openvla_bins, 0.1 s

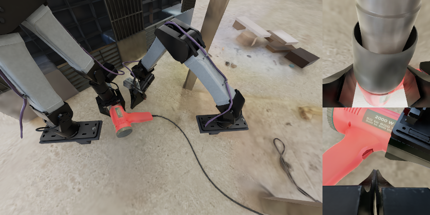R -157 -5 629, -54 82 -17, -83 -48 29, 0. L -234 22 617, 9 56 83, 87 -45 21, 70. Camera 572, 4 -53 -85

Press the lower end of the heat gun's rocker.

128 130 128 128 129 126 0 128 128 128 128 128 128 86
